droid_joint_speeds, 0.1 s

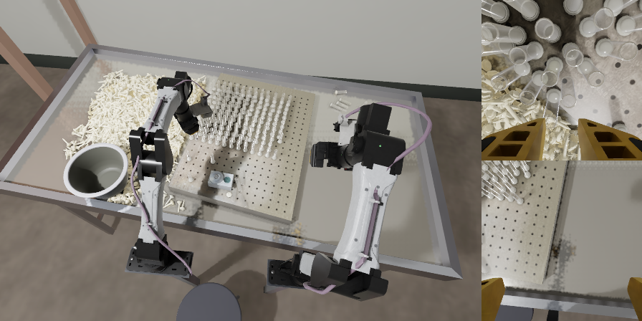R joints -12 77 98 -85 -5 -11, 272 -272 351, 45 0 -89, 1 -100 1, 94. L joints -1 138 132 -78 7 54, 491 202 135, 10 -11 -99, -82 -57 -2, 23. Camera -103 -25 958, 49 2 -87, 8 -100 2

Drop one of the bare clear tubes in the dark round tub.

[0.00, 0.00, 0.00, 0.00, 0.00, 0.00, 0.00, 0.00, 0.01, 0.02, 0.00, 0.00, 0.00, 0.77]
